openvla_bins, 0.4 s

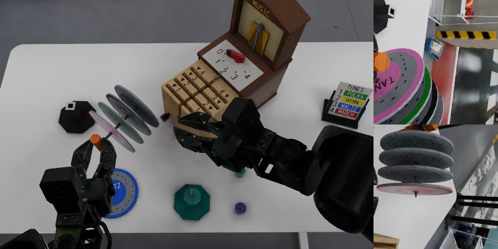R -13 3 697, -73 -25 64, 55 -76 33, 14. L -186 40 706, -6 -67 74, 99 -11 -2, 20. Camera 858, -1 -44 -90

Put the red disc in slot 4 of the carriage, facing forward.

122 131 130 126 149 144 34 128 128 128 128 128 128 0
